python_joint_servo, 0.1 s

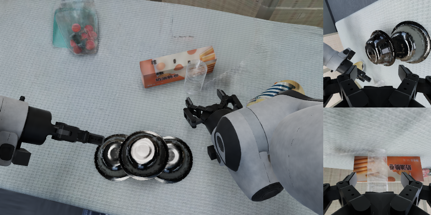R joints 16 22 4 -136 163 143 -39, 546 -25 84, 73 46 -51, -53 85 0, 82. L joints 10 -10 11 -162 -63 120 -151, 337 207 154, 17 -78 -60, 14 62 -77, 76. Camera 206 4 785, 37 10 -92, 26 -96 0
right.servo_j([0.271, 0.375, 0.073, -2.366, 2.847, 2.497, -0.681])
right.gripper.move(0.082)
left.servo_j([0.182, -0.168, 0.199, -2.835, -1.096, 2.095, -2.635])
left.gripper.move(0.076)

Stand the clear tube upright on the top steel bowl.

right.servo_j([0.274, 0.369, 0.068, -2.371, 2.844, 2.497, -0.677])
left.servo_j([0.203, -0.229, 0.204, -2.871, -1.045, 2.104, -2.630])
